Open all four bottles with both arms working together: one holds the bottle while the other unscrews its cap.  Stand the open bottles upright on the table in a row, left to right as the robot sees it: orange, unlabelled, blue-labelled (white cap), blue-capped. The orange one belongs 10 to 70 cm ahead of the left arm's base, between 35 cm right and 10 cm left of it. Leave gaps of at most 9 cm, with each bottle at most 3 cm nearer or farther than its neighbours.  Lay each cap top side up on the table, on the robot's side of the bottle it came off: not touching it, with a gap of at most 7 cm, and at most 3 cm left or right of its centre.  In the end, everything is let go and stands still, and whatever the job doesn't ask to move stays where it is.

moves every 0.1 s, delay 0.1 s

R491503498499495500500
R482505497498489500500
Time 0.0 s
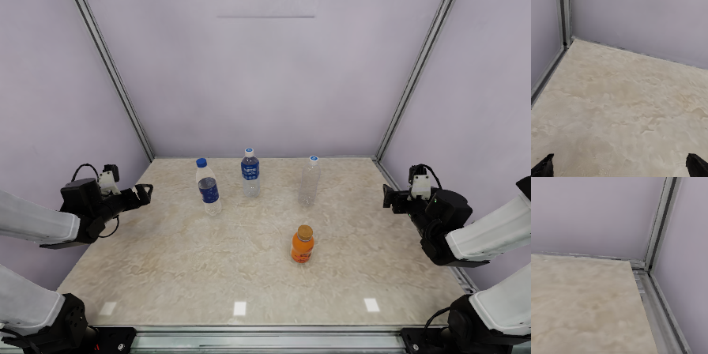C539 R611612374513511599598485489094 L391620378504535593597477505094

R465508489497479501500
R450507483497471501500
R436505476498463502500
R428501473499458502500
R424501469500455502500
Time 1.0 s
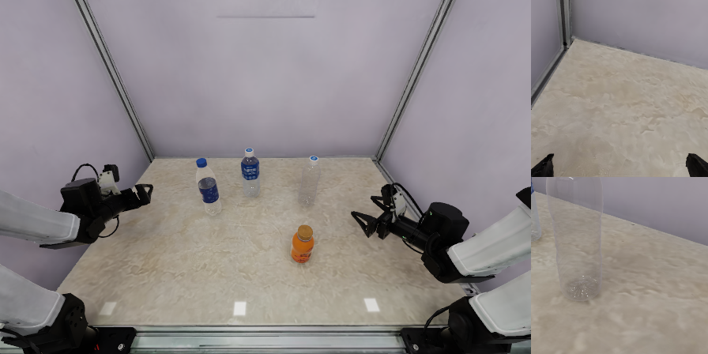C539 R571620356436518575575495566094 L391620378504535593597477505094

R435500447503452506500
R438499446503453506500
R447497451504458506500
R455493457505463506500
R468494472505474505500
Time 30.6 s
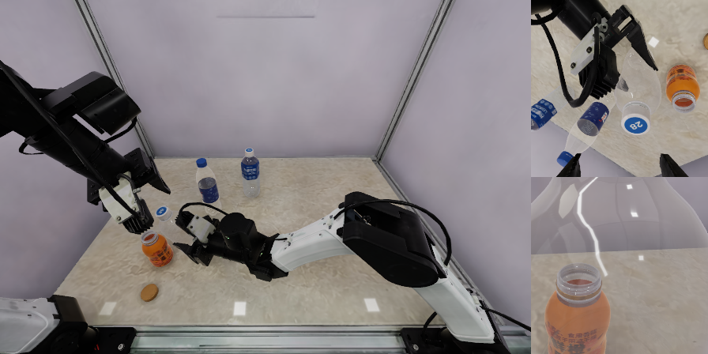C539 R445616331406513533531487594059 L444578326522594526417532454055

R498487499503502504490 L498501499
R498489498503501503490
R498493497
R499496498
hold
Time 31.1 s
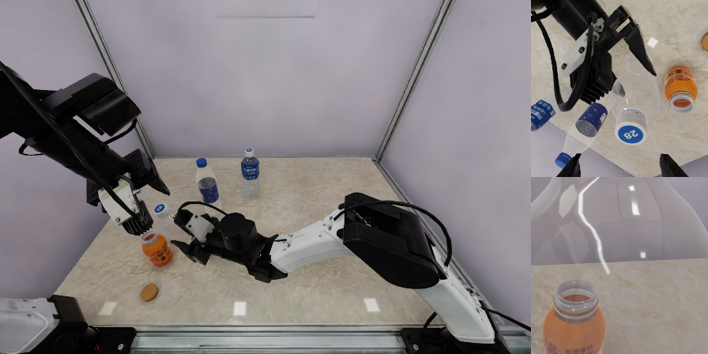C539 R444612331407508535534485593059 L444578325522594526417532454055

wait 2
L498511503496499503500
L497522505493498506500
L498530505490498509500
L500534506488498510500
L502525506491499508500
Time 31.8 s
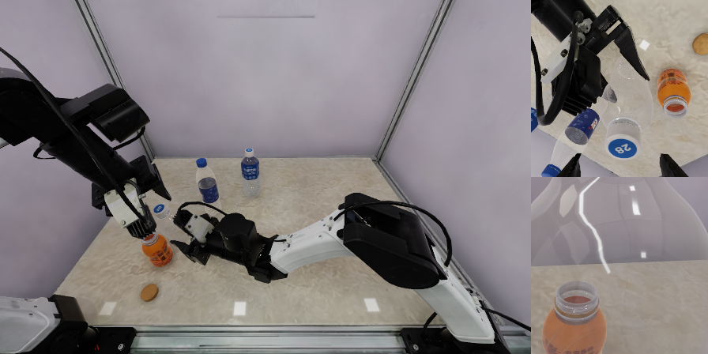C539 R444612331407508535534484593059 L443585326515597519416522451055

L502517505494499505500
L502507505497499502494
L501503504499499501494
L501503504499499500484
L501502504500499500487
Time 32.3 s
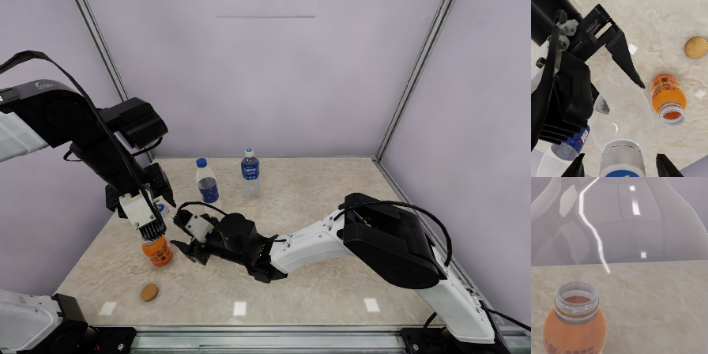C539 R444612331407508535534484593059 L444588326512598515415517450046

L501502504500499500492
L501502504
L501502503
L501502503
L501501502499500500484
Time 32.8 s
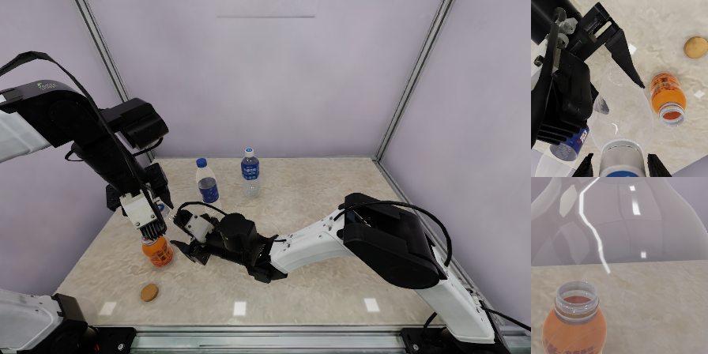C539 R444612331407508535534484593059 L444588327511598514415517450038

L501500501500500500484
L501499501500500500489
L501499501501500500493
L501499501501500500493
L501499501500500500493
L501499500499486497487
L502499500497471495490
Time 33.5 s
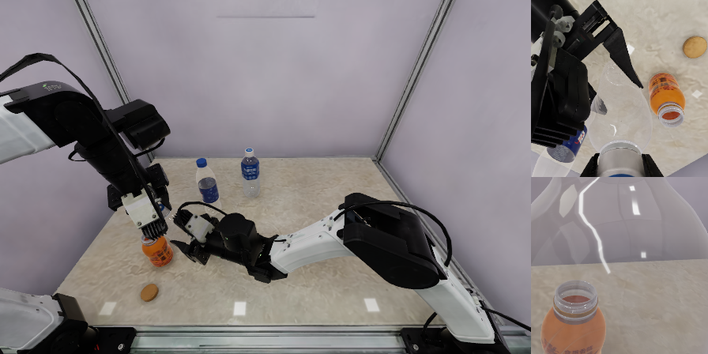C539 R444613331407508535534485593059 L443589327510599513415516449029

L501498500495452492490
L501498500493439490490
L501497501492426488490
L501496500491418486490
L501495500492417486490
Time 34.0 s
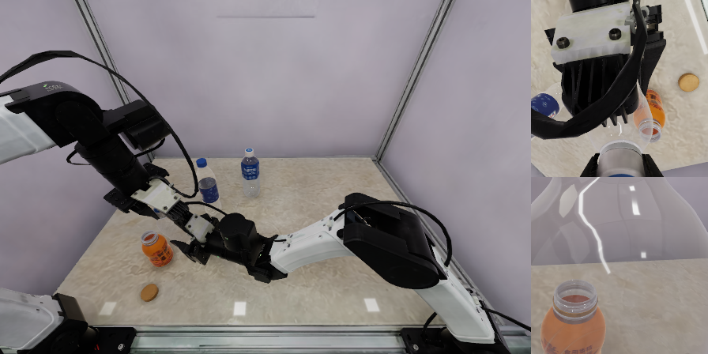C539 R444613331407509536534485593059 L443589327510599513467516407029

L501494500492418485490
L501491500493426486490
L501489500495433486490
L501481499500454486490
L500473498505471487490
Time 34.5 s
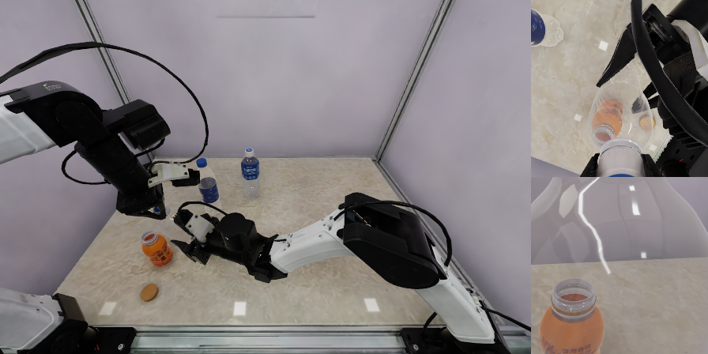C539 R444613331407509536534485593059 L443589327511599513549506413029

R500506497493499508490 L500466499507485489490
R500515496486499516490 L500462498507492492490
R500518496487499515490 L499468498505496495490
R500529496489500509490 L498478495501498498490
R501534496492499502490 L496490495
